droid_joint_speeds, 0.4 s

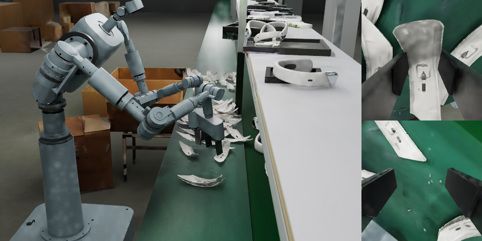R joints 7 83 36 -75 47 86 12, 544 -39 102, 15 26 -95, 61 -78 -12, 72. L joints -154 -98 133 -96 -6 111 -15, 476 158 53, 6 -3 -100, -52 -86 0, 42. Camera 563 -1778 865, -9 93 -34, 100 10 0

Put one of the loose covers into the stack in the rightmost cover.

[0.09, 0.16, -0.03, 0.21, 0.01, -0.03, -0.32, 0.18, 0.17, -0.14, 0.11, -0.32, 0.46, 0.36, -0.69, 0.65]
